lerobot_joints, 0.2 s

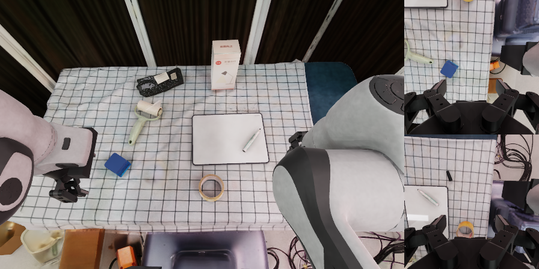R joints 1 -37 0 -153 1 115 41, 343 -239 303, 0 1 -100, -100 -8 0, 83. L joints 1 -41 1 -153 1 112 44, 332 261 318, 1 0 -100, -100 -4 -1, 85. Camera 198 -31 836, 42 3 -91, 2 -100 -2
{"right_j1.pos": 1.2, "right_j2.pos": -37.5, "right_j3.pos": 0.3, "right_j4.pos": -152.6, "right_j5.pos": 0.9, "right_j6.pos": 114.9, "right_j7.pos": 41.3, "right_grip.pos": 98, "left_j1.pos": 1.0, "left_j2.pos": -40.9, "left_j3.pos": 1.0, "left_j4.pos": -152.7, "left_j5.pos": 0.7, "left_j6.pos": 112.1, "left_j7.pos": 44.0, "left_grip.pos": 100}

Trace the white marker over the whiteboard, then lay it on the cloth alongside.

{"right_j1.pos": 4.0, "right_j2.pos": -18.6, "right_j3.pos": -1.0, "right_j4.pos": -143.7, "right_j5.pos": 0.1, "right_j6.pos": 123.9, "right_j7.pos": 29.7, "right_grip.pos": 84, "left_j1.pos": 1.0, "left_j2.pos": -40.9, "left_j3.pos": 1.0, "left_j4.pos": -152.7, "left_j5.pos": 0.7, "left_j6.pos": 112.1, "left_j7.pos": 44.0, "left_grip.pos": 100}
